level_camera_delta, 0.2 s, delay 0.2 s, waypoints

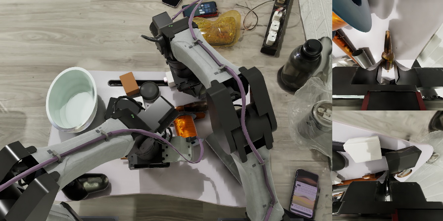R 43 796 382, 21 97 10, 94 -23 24, 1. L -103 816 199, 13 99 0, 1 0 -100, 34. Camera 833, -4 92 38, 100 5 0

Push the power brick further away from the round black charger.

R504499516500501501502 L501423500501472500466
